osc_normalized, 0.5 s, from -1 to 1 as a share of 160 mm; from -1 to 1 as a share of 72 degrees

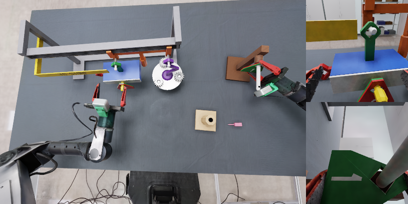R 521 -385 146, 63 78 -1, 0 1 100, 80. L 437 182 199, 99 -13 -6, -13 -99 -4, 94. Camera 304 -8 717, 15 7 -99, -2 -100 -7

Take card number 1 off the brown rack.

[-0.098, 0.016, 0.000, 0.000, 0.000, 0.000, -0.29, 0.000, 0.000, 0.000, 0.000, 0.000, 0.000, -0.93]
